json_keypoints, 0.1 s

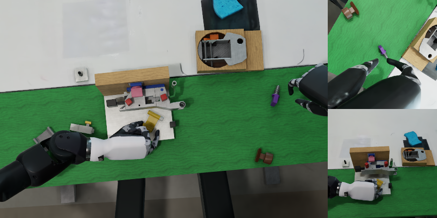R 458 -293 141, 2 26 -97, 80 58 17, 16, tips 7 99 171, 8 135 185, -6 94 121, -25 98 124, -43 98 120. L 413 57 34, 68 -42 -60, -52 -86 2, 38, tips 5 113 164, 5 174 168, 14 113 108, 34 116 106, 51 119 104. Camera 306 23 1218, 13 -1 -99, -5 -100 0
{"right": {"points": [455.6, -323.6, 257.1, 443.3, -303.2, 138.1, 472.1, -282.4, 144.2], "thumb": [6.6, 99.4, 170.7], "index": [8.4, 135.1, 185.1], "middle": [-6.4, 94.3, 120.6], "ring": [-24.6, 97.7, 123.7], "little": [-42.9, 98.4, 120.0]}, "left": {"points": [332.0, 107.6, 106.1, 398.4, 32.2, 34.4, 428.5, 81.8, 33.5], "thumb": [4.5, 112.8, 163.8], "index": [5.0, 173.6, 167.9], "middle": [13.9, 112.7, 108.3], "ring": [34.5, 115.7, 106.2], "little": [51.2, 119.4, 104.3]}}

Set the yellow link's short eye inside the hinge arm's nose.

{"right": {"points": [456.6, -323.8, 259.5, 442.5, -304.4, 140.1, 475.3, -280.9, 147.1], "thumb": [6.6, 99.6, 170.6], "index": [8.4, 134.3, 184.8], "little": [-42.9, 98.4, 119.9]}, "left": {"points": [332.7, 107.8, 106.4, 397.3, 28.8, 35.4, 431.1, 84.3, 34.2], "thumb": [4.5, 113.0, 163.7], "index": [5.0, 173.2, 168.0]}}
